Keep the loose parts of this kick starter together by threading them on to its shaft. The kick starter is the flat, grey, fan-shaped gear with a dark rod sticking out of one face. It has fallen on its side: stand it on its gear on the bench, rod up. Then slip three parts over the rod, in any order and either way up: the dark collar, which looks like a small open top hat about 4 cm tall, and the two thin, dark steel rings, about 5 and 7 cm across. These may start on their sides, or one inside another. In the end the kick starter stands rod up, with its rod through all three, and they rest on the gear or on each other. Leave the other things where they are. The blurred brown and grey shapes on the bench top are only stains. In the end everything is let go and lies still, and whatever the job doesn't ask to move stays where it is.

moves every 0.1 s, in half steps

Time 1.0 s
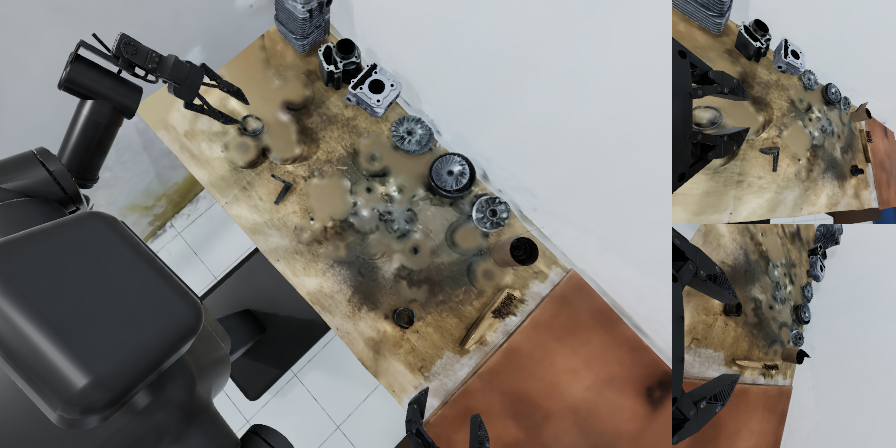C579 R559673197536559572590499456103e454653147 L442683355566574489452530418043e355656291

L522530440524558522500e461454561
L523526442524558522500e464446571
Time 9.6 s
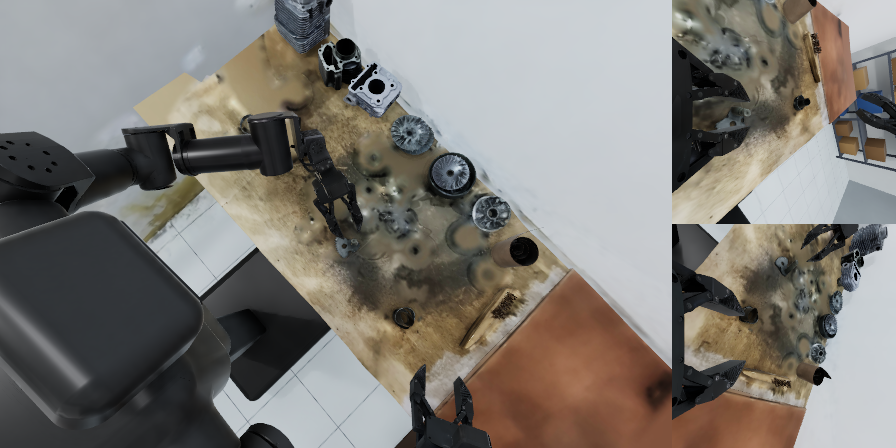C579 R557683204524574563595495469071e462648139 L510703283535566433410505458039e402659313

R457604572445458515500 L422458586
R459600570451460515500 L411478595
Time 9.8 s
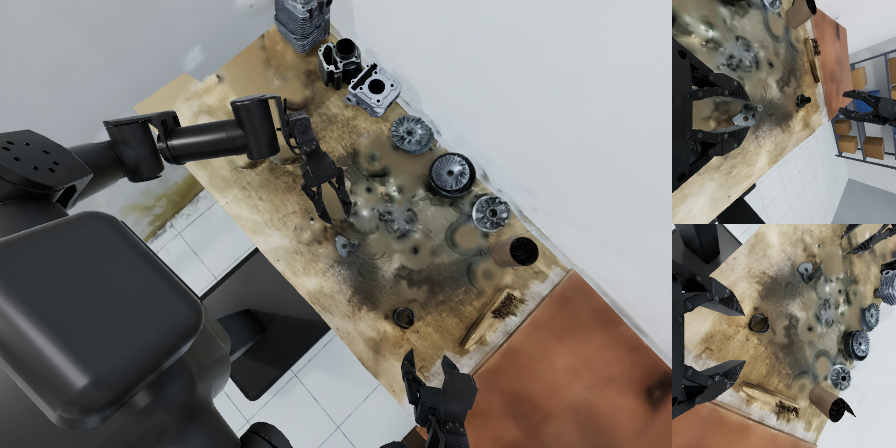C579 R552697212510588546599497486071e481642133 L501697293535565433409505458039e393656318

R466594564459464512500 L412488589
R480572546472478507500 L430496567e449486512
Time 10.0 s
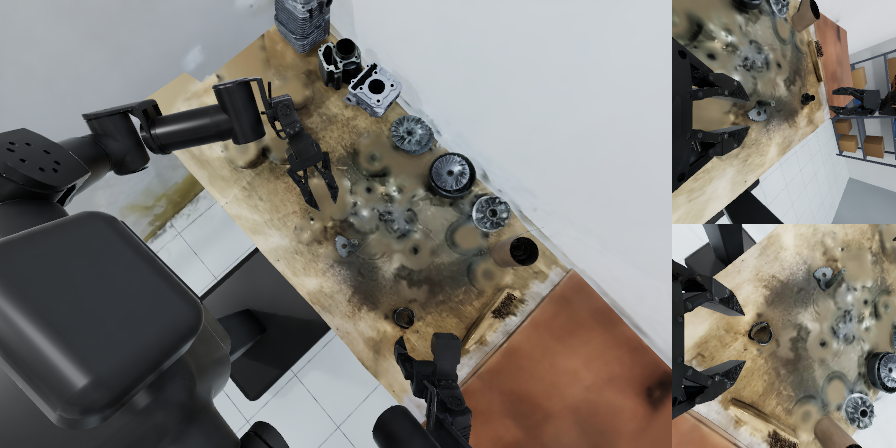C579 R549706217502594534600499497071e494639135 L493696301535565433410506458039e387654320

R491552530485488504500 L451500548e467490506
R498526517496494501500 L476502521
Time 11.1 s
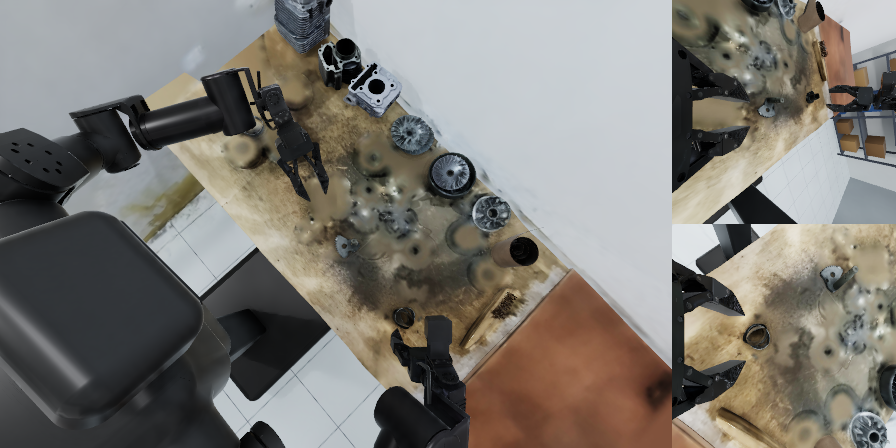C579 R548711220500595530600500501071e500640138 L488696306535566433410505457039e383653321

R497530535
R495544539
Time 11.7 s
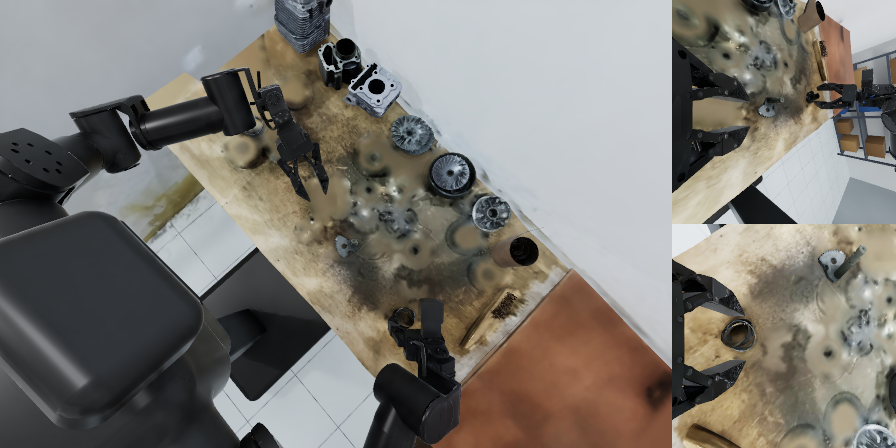C579 R549722228500595530600500501067e501646145 L488696306535566433410505457039e383653321

R499504506500500500460
R500500503500500500460
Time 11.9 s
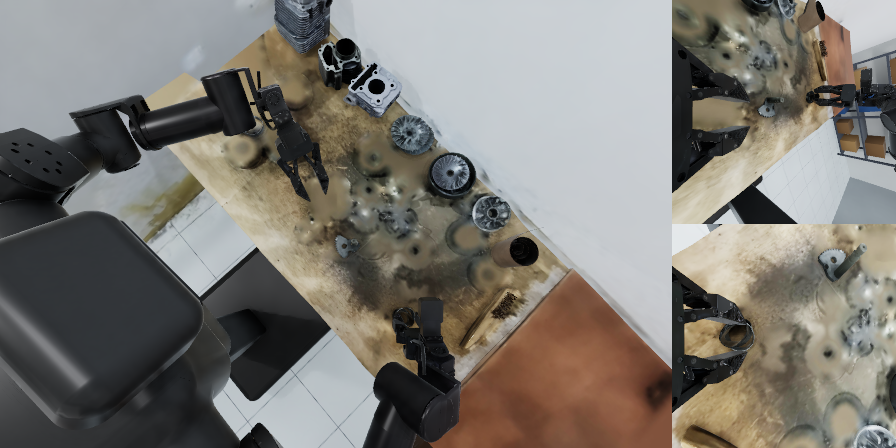C579 R549722228500595530600500501041e501646145 L488696306535566433410505457039e383653321

R498500501500500500473
R498500501500500500479
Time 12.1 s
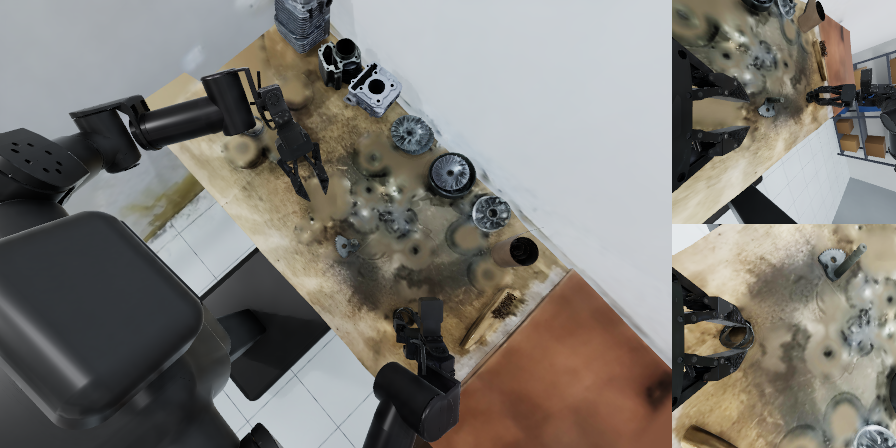C579 R549722228500595530600500501038e501646145 L488696306535566433410505457039e383653321

R498500501500500500479
R498476501500500500479
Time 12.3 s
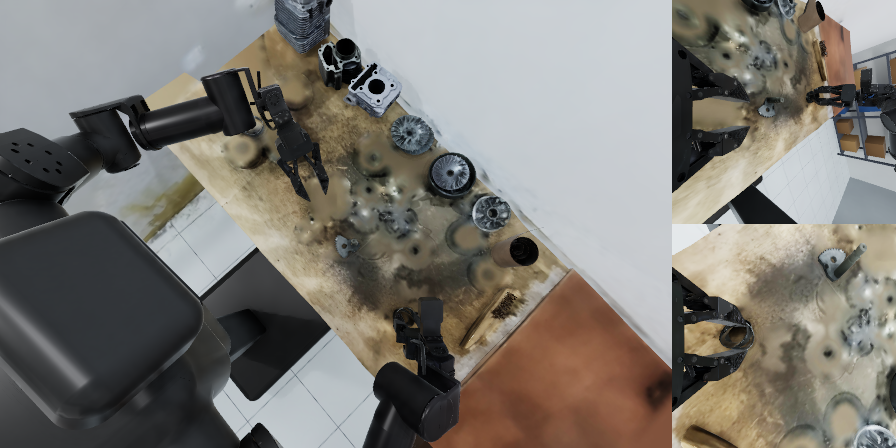C579 R549722228500595530600500501038e501646145 L488696306535566433410505457039e383653321

R498452501
R499432511502488499490
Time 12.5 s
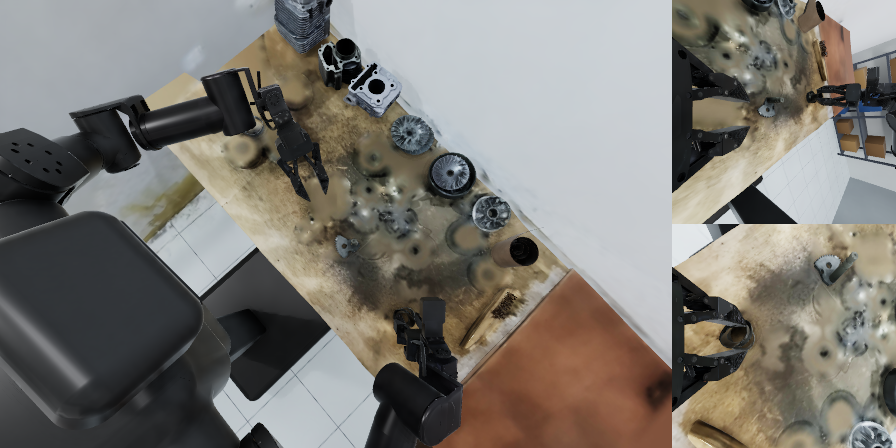C579 R548717228499595530600500502038e503644144 L488696306535566433410505457039e383653321

R495426519502478499490
R490434539500458497490
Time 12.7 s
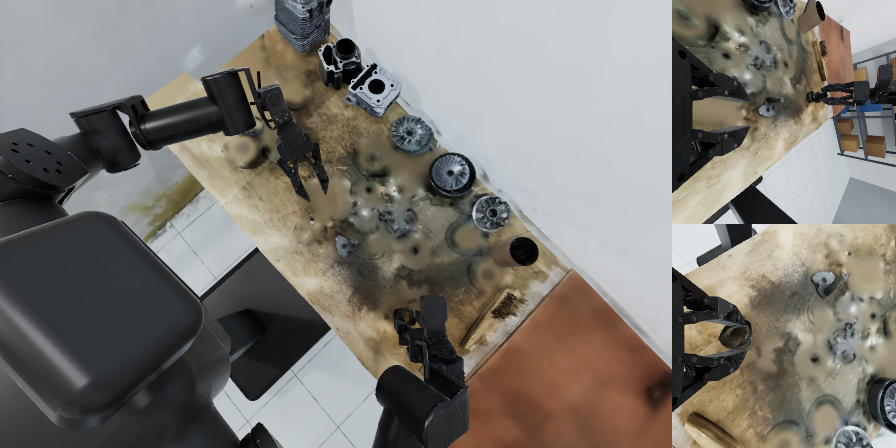C579 R546710231496595530599501513038e508640144 L488696306535566433410505457039e383653321

R483446556500442497490
R477466561499434498490
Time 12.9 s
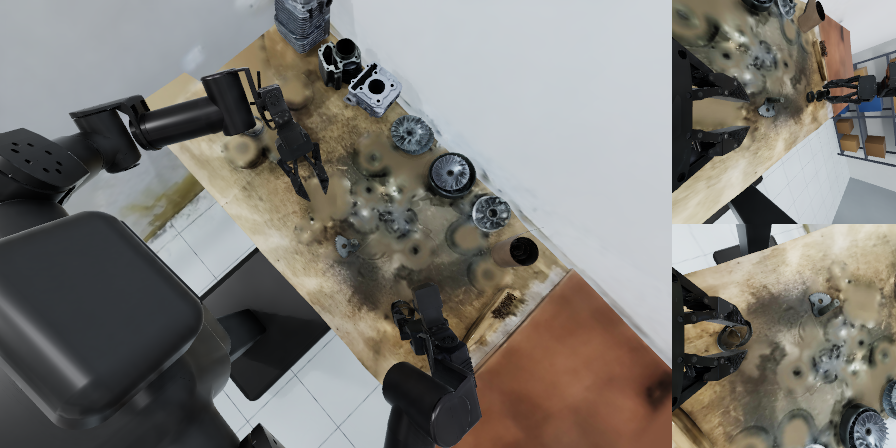C579 R543705237489595529594500535038e515636145 L488696306535566433410505457039e383653321

R480476562499432498490
R480480562502432499490
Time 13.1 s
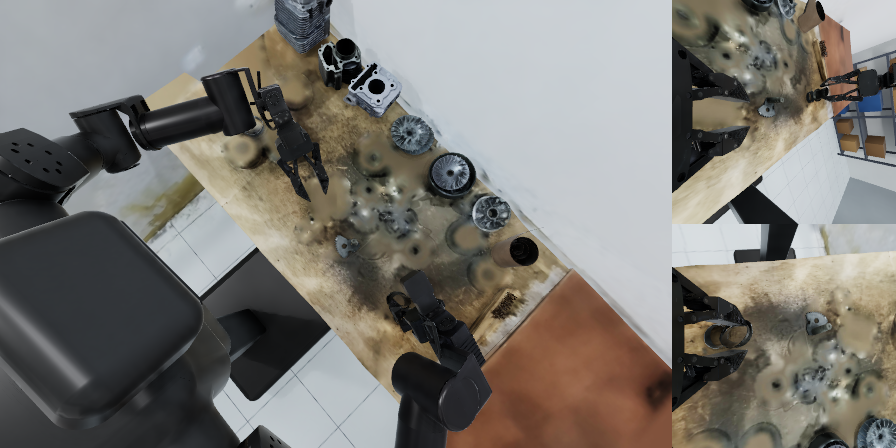C579 R540703242482595525582501557038e520634150 L488696306535566433410505457039e383653321

R481480563502434499490
R479482567500434497490
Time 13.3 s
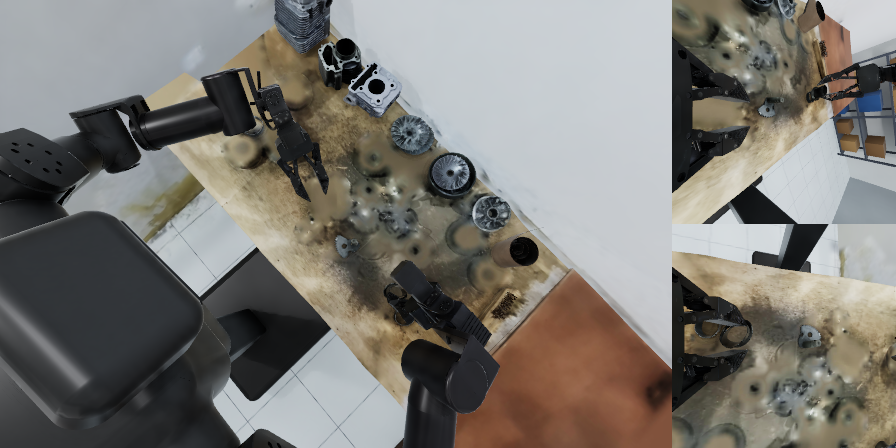C579 R538702248476595519565501576038e524634156 L488696306535566433410505457039e383653321

R477482574502432499490
R474484584502434499490
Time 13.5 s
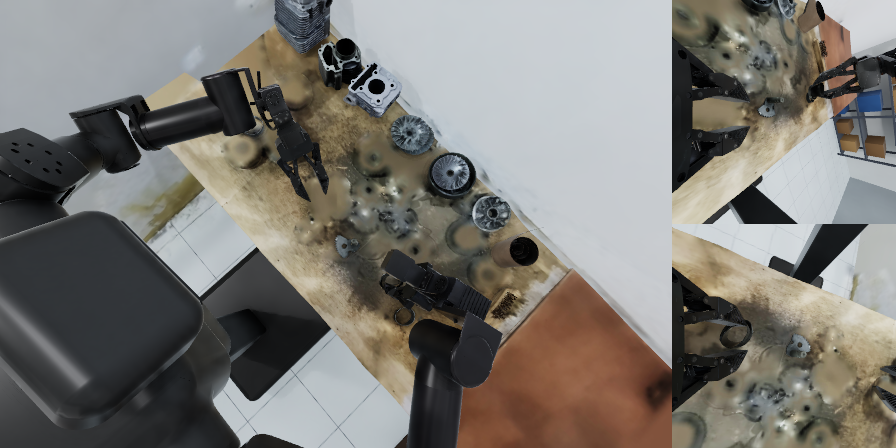C579 R534701255472595513544501590038e527637165 L488696306535566433410505457039e383653321

R472486591502436499490
R465490595502442499490e531500618
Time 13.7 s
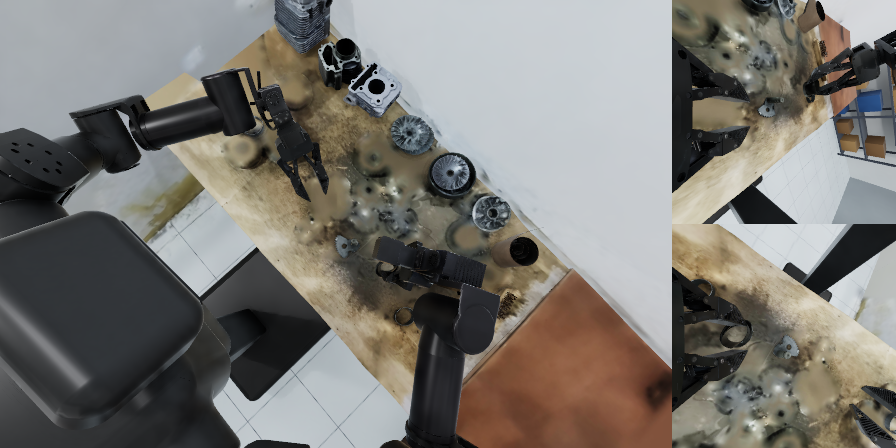C579 R531700264470595506523501597038e530639177 L488696306535566433410505457039e383653321

R468494596502450499490e527486619
R478496573502464499490
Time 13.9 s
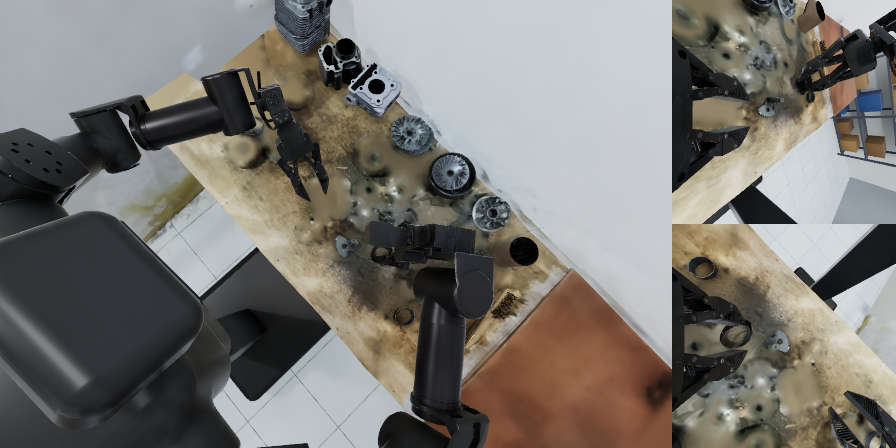C579 R528700271469595503509500600038e532638186 L488696306535566433410505457039e383653321

R483496554502476499490
R493498523500490500490
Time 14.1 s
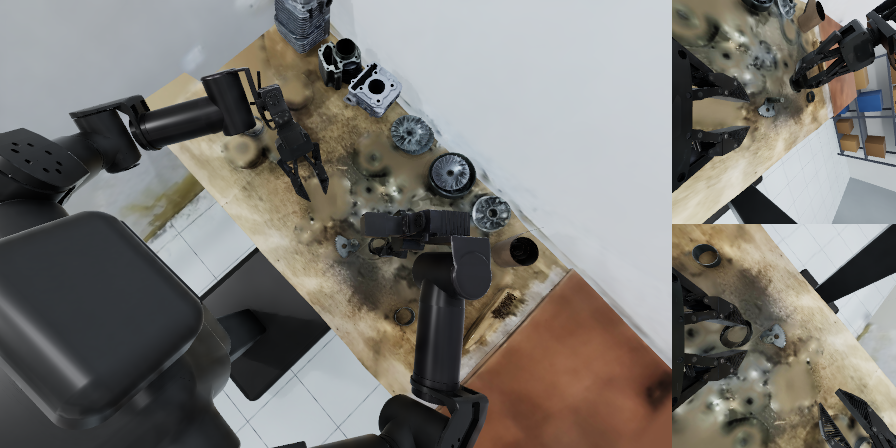C579 R526700277469595500500500600038e532638193 L488696306535566433410505457039e383653321

R499498508e509486508
Re510486500
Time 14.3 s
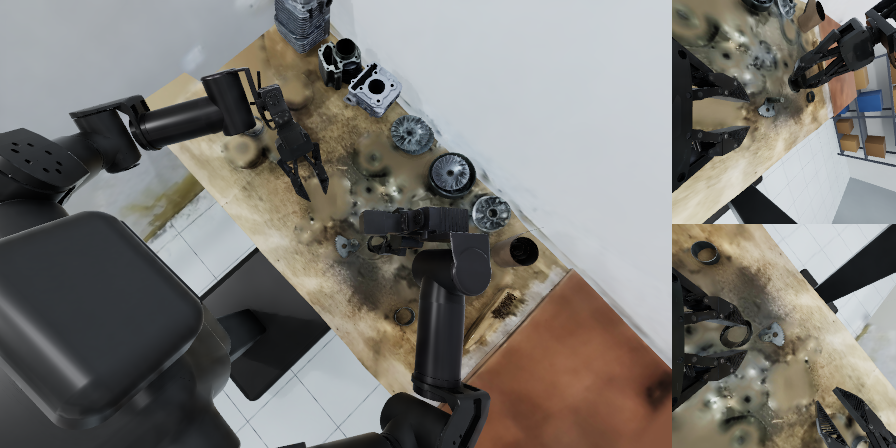C579 R526700277469595500499500600038e533637194 L488696306535566433410505457039e383653321

R504500499
hold
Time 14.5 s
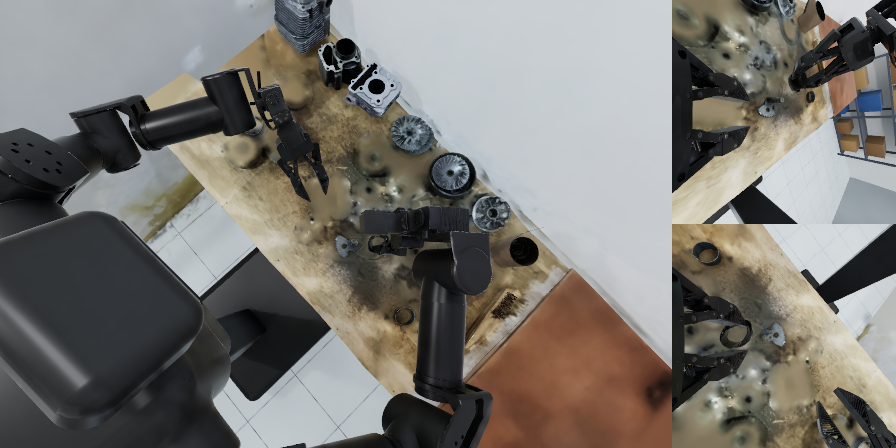C579 R526700277469595500499500600038e533636194 L488696306535566433410505457039e383653321

hold
R478500497
R455502497
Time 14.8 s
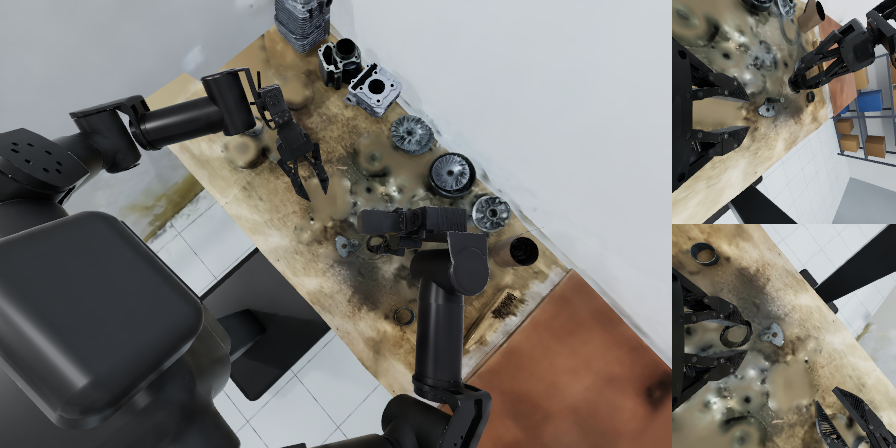C579 R523699277470595500500500600038e533637193 L488696306535566433410505457039e383653321

R432510497
R421518496e500502490
